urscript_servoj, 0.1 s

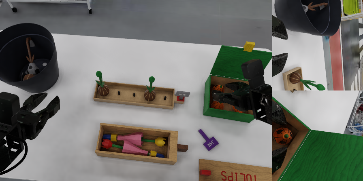R joints -47 -59 64 -87 -63 31 5, 564 -295 44, 57 32 -76, 50 -87 1, 51. L joints 27 47 4 -132 51 31 20, 439 280 122, 84 -14 -53, -17 -99 0, 33. Camera 151 -25 831, 43 4 -90, 10 -100 0
servoj([-0.8165, -1.0240, 1.1090, -1.5097, -1.0998, 0.5462, 0.0873]) # right
rq_move(115) # right
servoj([0.4743, 0.8252, 0.0774, -2.2955, 0.8976, 0.5460, 0.3455]) # left
rq_move(164) # left

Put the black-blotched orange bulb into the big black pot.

servoj([-0.8108, -1.0126, 1.1139, -1.4913, -1.0904, 0.5333, 0.0935]) # right
rq_move(112) # right
rq_move(163) # left
